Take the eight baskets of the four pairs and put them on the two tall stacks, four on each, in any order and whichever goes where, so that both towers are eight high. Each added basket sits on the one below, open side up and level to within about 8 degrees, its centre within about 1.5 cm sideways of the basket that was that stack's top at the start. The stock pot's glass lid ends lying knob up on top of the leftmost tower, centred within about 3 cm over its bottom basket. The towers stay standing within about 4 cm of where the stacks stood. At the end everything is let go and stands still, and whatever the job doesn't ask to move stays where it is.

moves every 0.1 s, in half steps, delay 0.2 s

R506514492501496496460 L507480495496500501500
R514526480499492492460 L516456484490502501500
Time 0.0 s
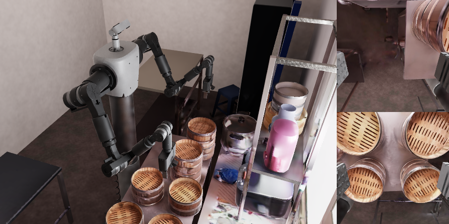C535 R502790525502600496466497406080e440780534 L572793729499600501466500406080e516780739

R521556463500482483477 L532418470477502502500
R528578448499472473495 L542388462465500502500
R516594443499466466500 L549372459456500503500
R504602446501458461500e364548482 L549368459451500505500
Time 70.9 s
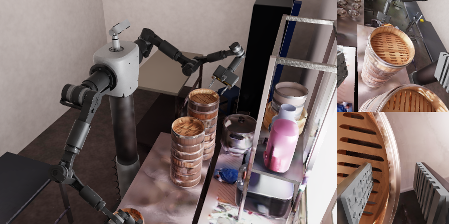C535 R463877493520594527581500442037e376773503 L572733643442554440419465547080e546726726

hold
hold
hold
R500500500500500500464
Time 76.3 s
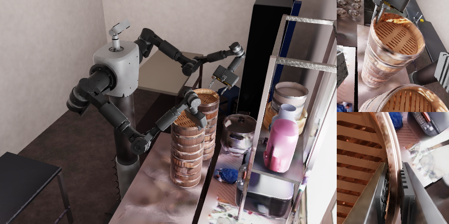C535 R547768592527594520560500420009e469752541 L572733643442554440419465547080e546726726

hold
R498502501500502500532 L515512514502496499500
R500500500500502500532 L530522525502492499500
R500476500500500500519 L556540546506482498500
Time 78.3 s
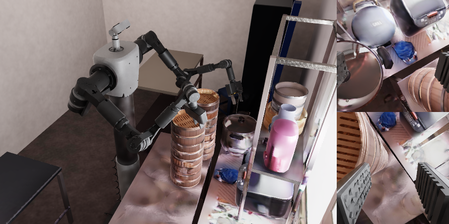C535 R545749574527594520559500419040e470741531 L629798707532585457435487425080e531770762

L537596576514464497500
L537594576512470498500
L537592574510474499500
L526568556506480500500
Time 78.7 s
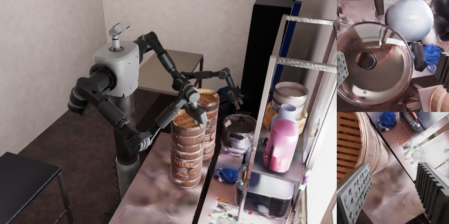C535 R545749574527594520559500419040e470741531 L638815721544586474456496411080e526775763

L515546535504488501500
L508522516
L502506506
hold
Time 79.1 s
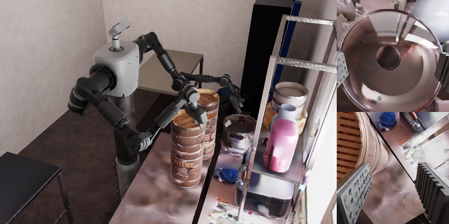C535 R545749574527594520559500419040e470741531 L643828732547587484467500406080e525776763

hold
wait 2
L509518497
L517534494
L517558494
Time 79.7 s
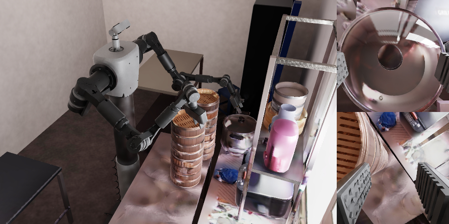C535 R545749574527594520559500419040e470741531 L644830732547587485468501405080e526775763

L517576494
L508574497
L500562500
L499546498
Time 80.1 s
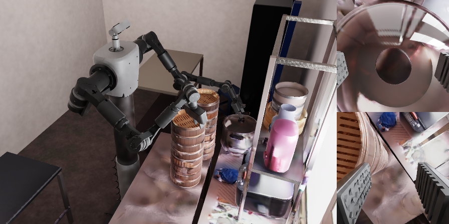C535 R545749574527594520559500419040e470741531 L648843732547587485468501405080e528773761

L497534499
L499516498
L499504498
hold
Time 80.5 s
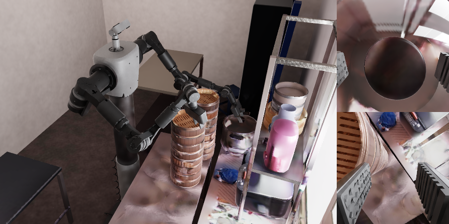C535 R545749574527594520559500419040e470741531 L647851732547587485468501405080e529771759

hold
hold
L501500497499502498460
L502500495499502498460
L499486498500500500460
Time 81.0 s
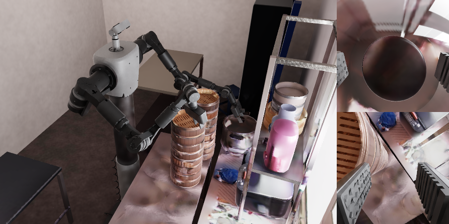C535 R545749574527594520559500419040e470741531 L648851732547587484468501405063e529771759

L501466497500500500460
L497440497498504501460
L495412493497506499460
L490390489499514496490
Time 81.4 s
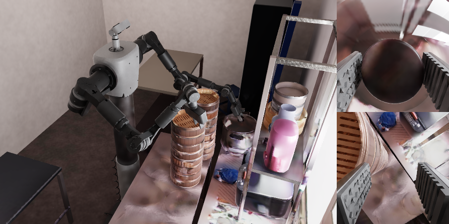C535 R545749574527594520559500419040e470741531 L646847730546588484467500406051e529772760

L479378484499524498490
L479370484499528498490
L479370484499532496490
L479368484499534496490
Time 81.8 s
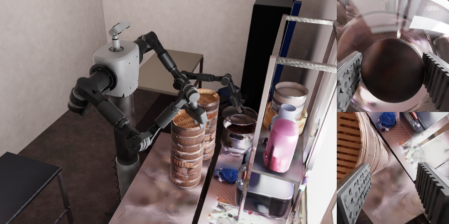C535 R545749574527594520559500419040e470741531 L642824728542588478454499411051e528772764

L478370485501536496490
L479366484501540496490
L478368485499540498490
L479366484499540496490e544436504
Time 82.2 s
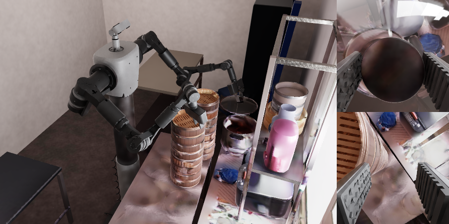C535 R545749574527594520559500419040e470741531 L635797723534588466431499427051e534766770

L479366482499542496490e546428499
L470368475497544497490
L463370475497544497490
L449382465499544498490
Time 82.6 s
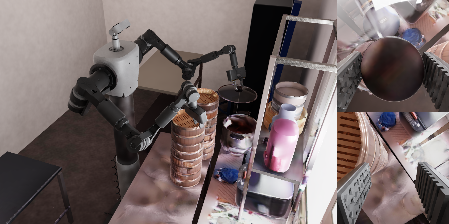C535 R545749574527594520559500419040e470741531 L627767718519587455409498458051e543751771

L438392456499544496490
L419416446499544496490
L406436438499544498490
L398464432499542498490
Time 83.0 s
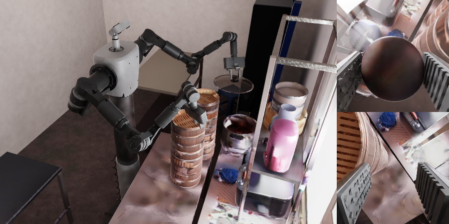C535 R545749574527594520559500419040e470741531 L615748711505587451401498487051e549740769

L395480431497540499490e491522446
L392496430497540499490e487532439
L390504424497538499490
L389510427498534501490
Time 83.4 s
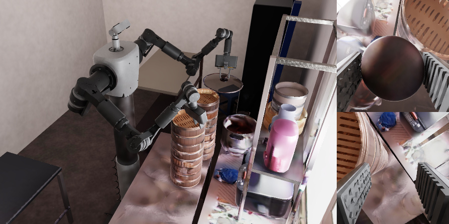C535 R545749574527594520559500419040e470741531 L590741696489587452402499522051e548741758

L388512429498530501490
L399514436497526499490
L409516441497522499490
L442524463500512500490
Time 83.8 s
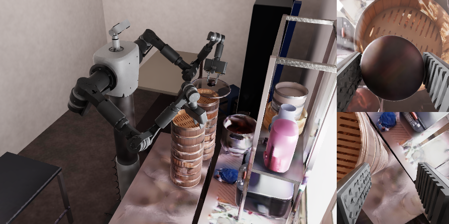C535 R545749574527594520559500419040e470741531 L567743682478587456410499543051e544748748

L475532483500506500490
L492530494
L497526497e486522496
L497514499e489514493
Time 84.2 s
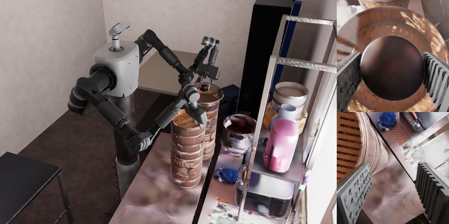C535 R545749574527594520559500419040e470741531 L559749677476587457412499548051e541754743

L497504497
hold
hold
hold
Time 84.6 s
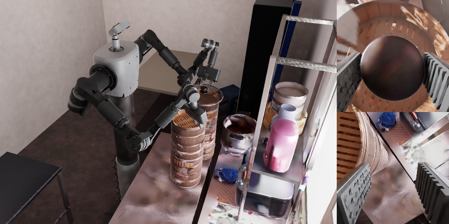C535 R545749574527594520559500419040e470741531 L559751677475587458413499549051e539756743

L500498500498500501525
L500498500498500501525
L500476500500500500517
L500452500
L502424499
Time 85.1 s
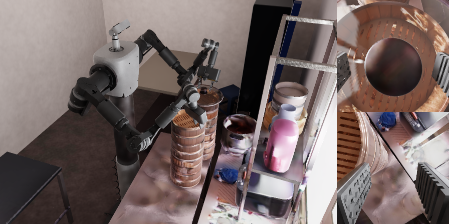C535 R545749574527594520559500419040e470741531 L559750677475587457413499549075e540754743

L503408501
L518430526
L533458550
L531478551
